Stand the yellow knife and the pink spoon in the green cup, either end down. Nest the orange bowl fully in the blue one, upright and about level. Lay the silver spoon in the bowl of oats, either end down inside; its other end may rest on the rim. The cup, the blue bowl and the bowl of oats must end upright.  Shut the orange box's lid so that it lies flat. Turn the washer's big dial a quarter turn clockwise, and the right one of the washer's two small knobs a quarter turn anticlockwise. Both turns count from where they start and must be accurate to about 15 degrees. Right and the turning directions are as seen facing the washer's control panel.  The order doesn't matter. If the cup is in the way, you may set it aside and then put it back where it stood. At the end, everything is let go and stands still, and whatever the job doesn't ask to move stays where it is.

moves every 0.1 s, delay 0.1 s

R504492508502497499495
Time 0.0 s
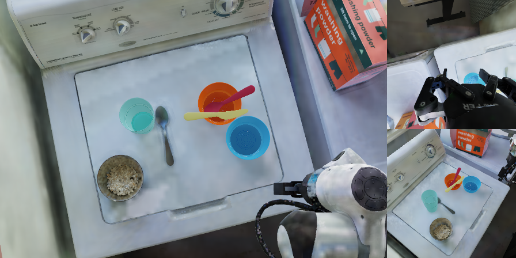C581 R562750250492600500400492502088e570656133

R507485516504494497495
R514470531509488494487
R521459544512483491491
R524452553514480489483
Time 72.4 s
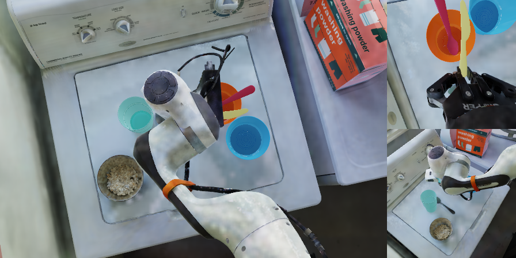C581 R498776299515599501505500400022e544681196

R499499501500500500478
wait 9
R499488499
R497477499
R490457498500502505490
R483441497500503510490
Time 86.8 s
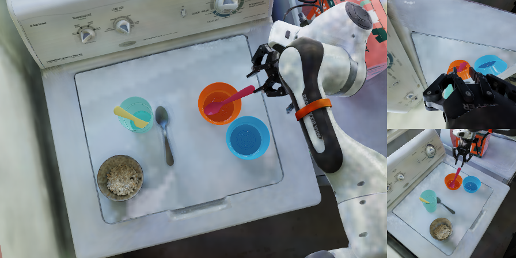C581 R540764318456588484538503408041e575695210

R503500495498501498500
R501498497
R501497498
R500497498
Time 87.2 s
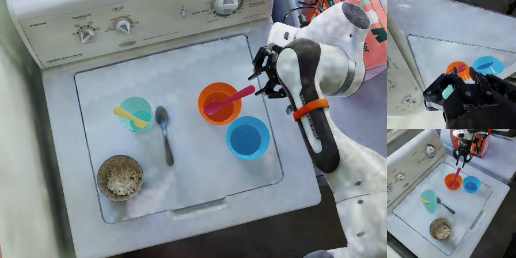C581 R540765317457589483538500407041e574695210

R500497498
R500498499
hold
hold
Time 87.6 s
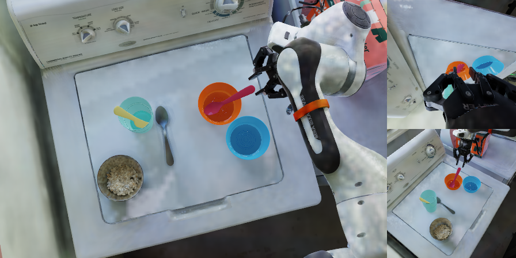C581 R540764317457589483537500407041e574694210

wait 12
R498504500
R496508499
R494513499
R493515500
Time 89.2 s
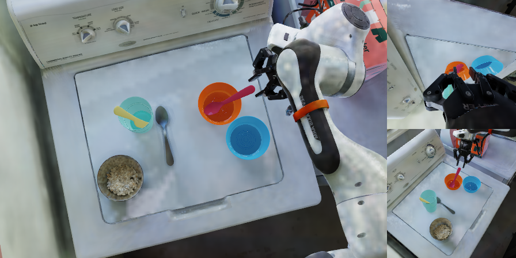C581 R540766316457589482537499407041e574694209

R493514501
R493511502
R493509502
R492508502
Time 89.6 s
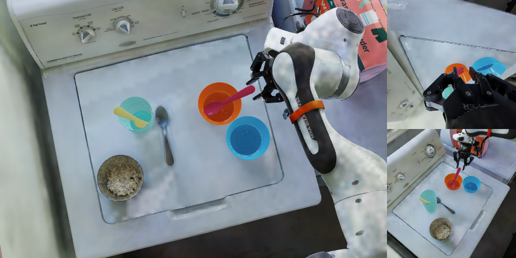C581 R539770315458589481537498407041e574694209

R492508502503499501500
R492506503503499501500
R493504504503499501500
R493503504503499501500
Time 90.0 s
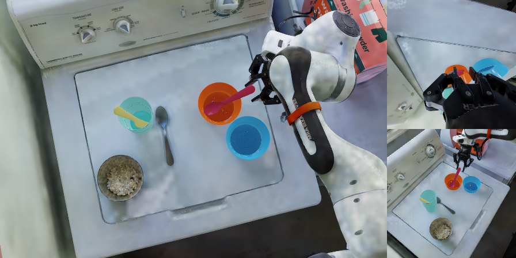C581 R539772314458589481537498407041e574693209

R493502505503499501500
R494501505503499501500
R494501505503499501500
R494500505503499501500
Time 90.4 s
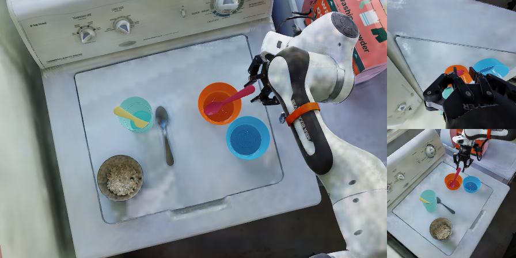C581 R538772314458589482537498407041e574693209

R494500505
R495500504
R496500503501500501460
R498500501500500501460
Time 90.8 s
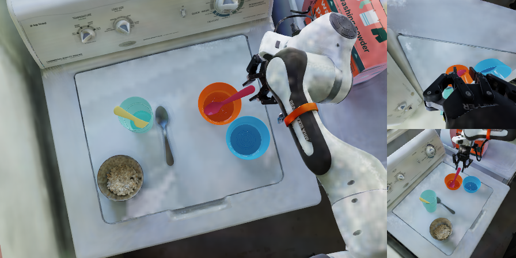C581 R537772315458589483538500407039e574693209

R499500501500500501461
R499500501500500501471
R499500501500500501478
R499500501500500501478
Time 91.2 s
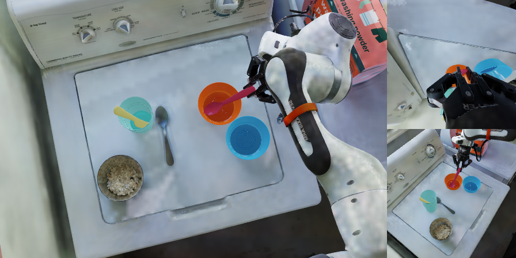C581 R537772315458589483538501407022e574693209

R500500501500500501478
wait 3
R501489500
R500478500
R492456498503498496490
